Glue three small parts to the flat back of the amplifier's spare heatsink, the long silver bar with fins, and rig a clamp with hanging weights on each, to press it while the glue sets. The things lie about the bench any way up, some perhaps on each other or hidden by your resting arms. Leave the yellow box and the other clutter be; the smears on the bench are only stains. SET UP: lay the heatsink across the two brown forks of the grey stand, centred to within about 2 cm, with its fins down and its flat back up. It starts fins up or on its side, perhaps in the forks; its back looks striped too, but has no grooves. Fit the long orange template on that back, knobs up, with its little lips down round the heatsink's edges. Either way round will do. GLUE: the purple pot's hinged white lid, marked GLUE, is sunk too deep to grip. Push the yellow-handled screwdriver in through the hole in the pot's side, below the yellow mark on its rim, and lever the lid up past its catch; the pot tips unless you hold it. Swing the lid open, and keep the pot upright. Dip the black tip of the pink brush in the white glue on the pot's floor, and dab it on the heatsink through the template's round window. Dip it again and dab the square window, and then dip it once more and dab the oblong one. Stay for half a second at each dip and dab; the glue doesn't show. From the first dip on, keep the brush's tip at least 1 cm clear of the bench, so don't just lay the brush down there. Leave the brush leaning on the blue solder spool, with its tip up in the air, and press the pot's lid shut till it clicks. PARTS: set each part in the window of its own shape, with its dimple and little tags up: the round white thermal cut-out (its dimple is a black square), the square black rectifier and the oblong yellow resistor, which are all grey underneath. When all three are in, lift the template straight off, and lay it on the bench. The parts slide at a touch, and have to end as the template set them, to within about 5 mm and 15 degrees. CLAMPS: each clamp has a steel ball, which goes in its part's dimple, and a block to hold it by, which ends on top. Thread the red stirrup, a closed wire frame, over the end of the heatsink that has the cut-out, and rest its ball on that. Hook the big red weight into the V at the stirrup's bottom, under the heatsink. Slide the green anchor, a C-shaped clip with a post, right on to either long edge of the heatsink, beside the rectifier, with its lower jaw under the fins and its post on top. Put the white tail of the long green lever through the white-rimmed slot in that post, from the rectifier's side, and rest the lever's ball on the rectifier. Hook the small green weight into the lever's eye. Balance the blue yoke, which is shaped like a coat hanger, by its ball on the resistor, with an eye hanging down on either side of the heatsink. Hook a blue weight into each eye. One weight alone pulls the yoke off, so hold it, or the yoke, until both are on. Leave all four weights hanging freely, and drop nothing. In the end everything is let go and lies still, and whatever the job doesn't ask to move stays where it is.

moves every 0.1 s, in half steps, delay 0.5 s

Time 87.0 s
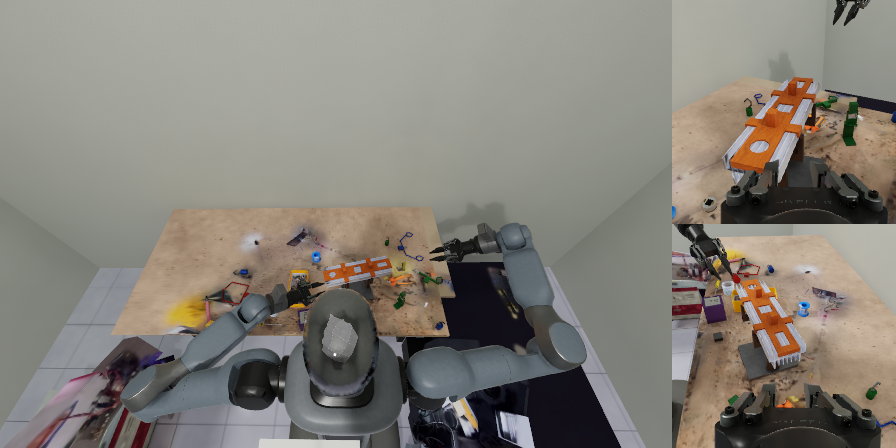C551 R586741397426566517520497598030e635696297 L484761374574552542546507411035e363722278

L480506494499506518500
L478506498499504514500
L480506496499504512500
L478508496497506514500
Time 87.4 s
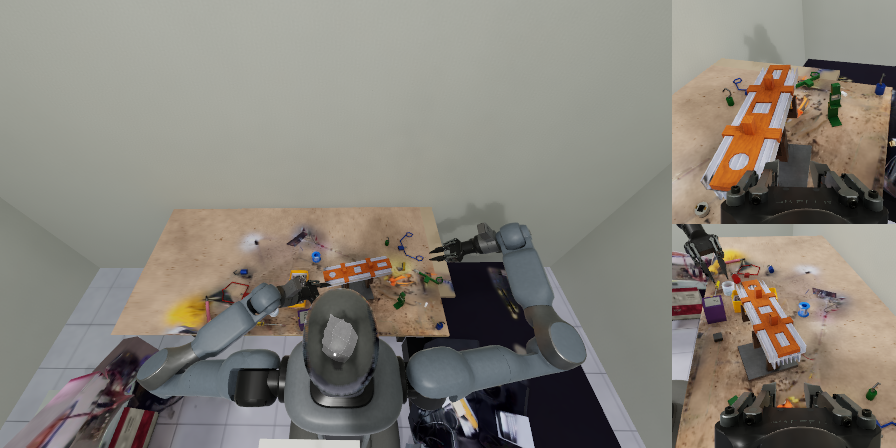C551 R585741397426565517520497598030e635695297 L489760371568564535535513407035e363722291

L474510496497506514500
L468508499499504514500
L466512497497502514500
L462512497497502514500
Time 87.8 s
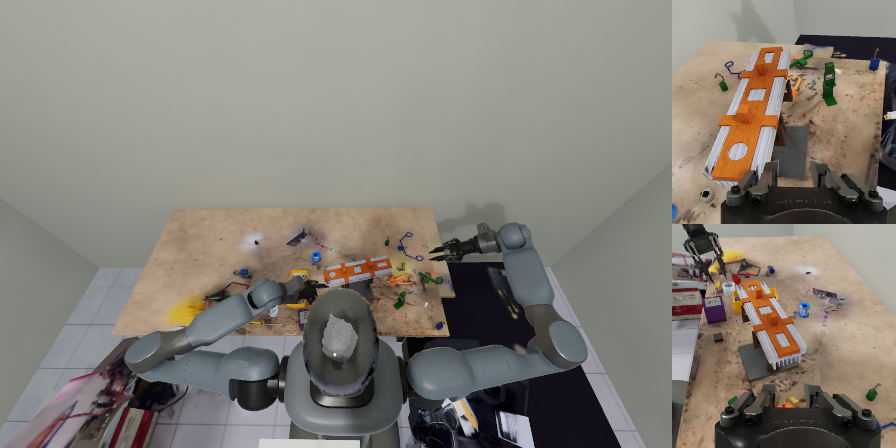C551 R585741397426566517520497598030e635694297 L485762370563571531530515406035e360708298

L460512499497504514500
Re500488502 L458512499497504516500
Re500486502 L458512499497504516500
L454512496497504518500
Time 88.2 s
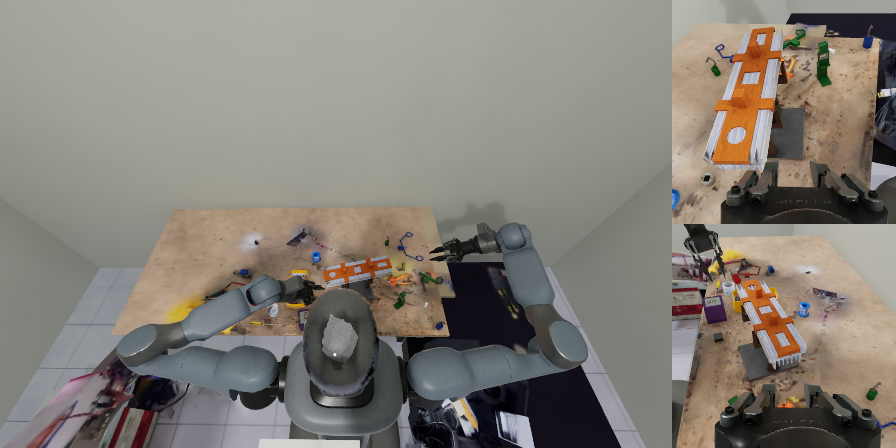C551 R585741397426565517520497598030e635694297 L479764368557578527525515404035e359699300

L450516496497504518500
L430522494494506524500
L414528491492508529500
L390534491491510539500e521404518
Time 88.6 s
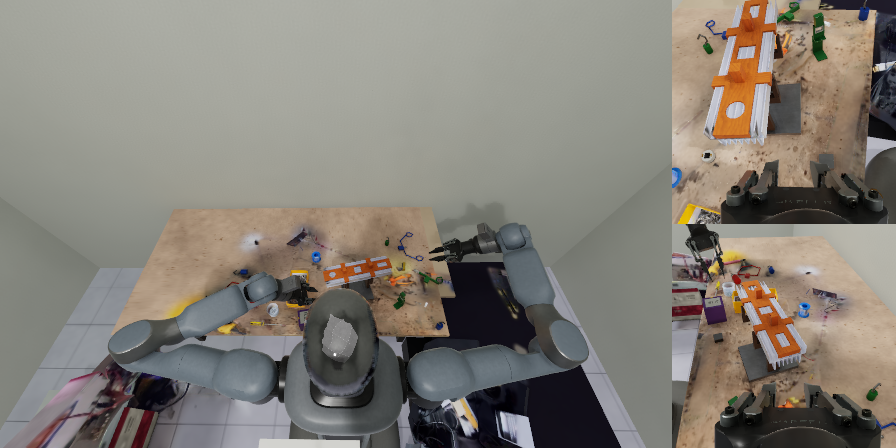C551 R585741397426566517520497598030e635693297 L471767367549584523520515403035e359690300

L373540488488510545500e528398526
L363542487488510549500
L365546483488510549500
L371560478488510551500e574396580
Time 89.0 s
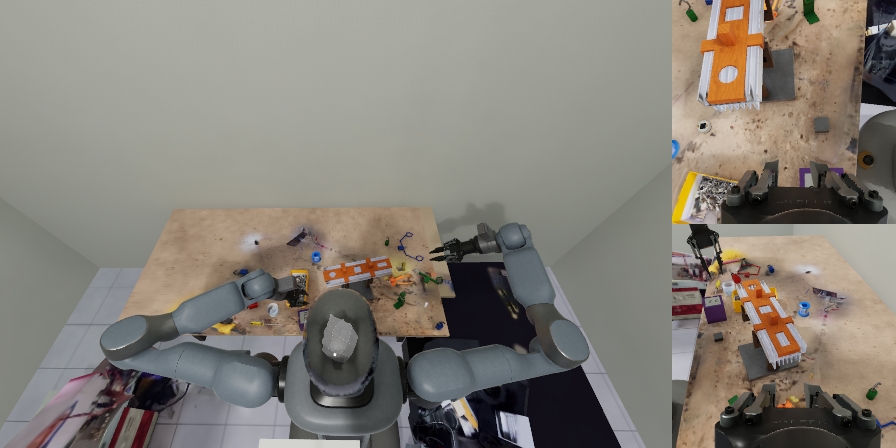C551 R585741397426566517520497598030e635693297 L458772365535592517513513402035e360679301

L372570474488508553500e611386617
L394568471490506545500
L414560473493504538500
Re500488504 L440546477494502528500e597478592
